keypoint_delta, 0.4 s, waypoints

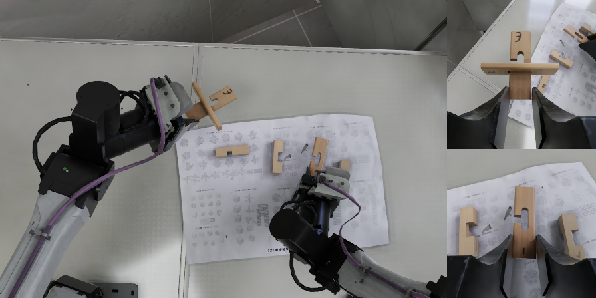R 186 987 117, 20 35 91, 98 2 -22, 28. L -60 814 198, 80 41 44, 50 -2 -87, 27. Camera 1028, 0 99 17, 100 0 0

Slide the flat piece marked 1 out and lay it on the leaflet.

R502502498534500492480498504 L501491496489497521516495475
